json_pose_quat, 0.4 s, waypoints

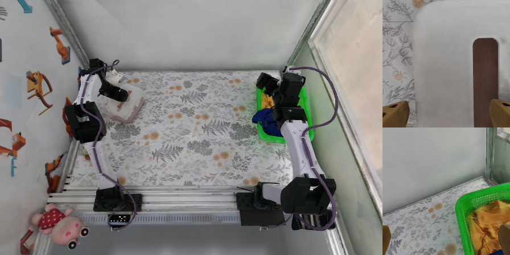R 404 -346 317, 92 -15 -36, -26 -93 -26, 93. L 510 363 97, 33 -16 -93, -41 -91 1, 71. Camera -164 -1 952, 49 -1 -87, -1 -100 1
{"right": {"position": [0.404, -0.346, 0.317], "rotation": [0.035, -0.805, 0.184, -0.564], "gripper": 0.093}, "left": {"position": [0.510, 0.363, 0.097], "rotation": [0.045, 0.961, -0.203, 0.180], "gripper": 0.071}}

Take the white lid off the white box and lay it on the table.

{"left": {"position": [0.511, 0.368, 0.087], "rotation": [0.038, 0.964, -0.192, 0.179]}}
